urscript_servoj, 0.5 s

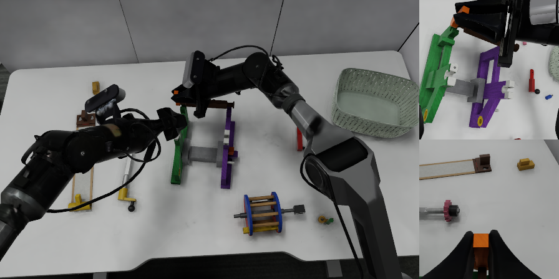R joints 25 143 -124 60 56 -86, 474 84 151, 11 85 -52, 99 -12 1, 10. L joints -21 77 -61 -22 37 -21, 328 108 260, 50 -48 -72, 2 -82 57, 99. Camera 14 11 861, 43 0 -90, -4 -100 -2
servoj([0.4283, 2.5041, -2.1697, 1.0494, 0.9760, -1.5015]) # right
rq_move(230) # right
servoj([-0.3752, 1.3509, -1.0713, -0.3779, 0.6382, -0.3679]) # left
rq_move(2) # left

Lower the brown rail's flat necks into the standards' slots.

servoj([0.4309, 2.5143, -2.1744, 1.0564, 0.9709, -1.4982]) # right
rq_move(255) # right
rq_move(0) # left
